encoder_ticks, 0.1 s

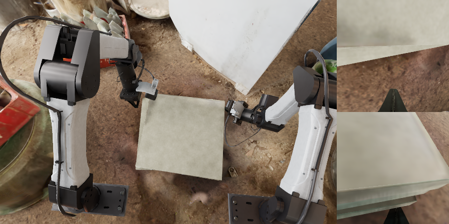R joints -13 160 62 38 -55 -80, 395 -200 26, 46 74 -50, 88 -31 36, 0. L joints -7 141 93 -63 7 84, 342 185 135, -37 -8 -92, -93 0 37, 0. Camera 53 11 776, 38 6 -92, 7 -100 -3
1902,3874,2748,2482,1422,1139,0,1965,3656,3111,1328,2131,2998,0

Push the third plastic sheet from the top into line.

1935,3857,2755,2486,1360,1138,0,1917,3755,3311,1283,2083,2921,0
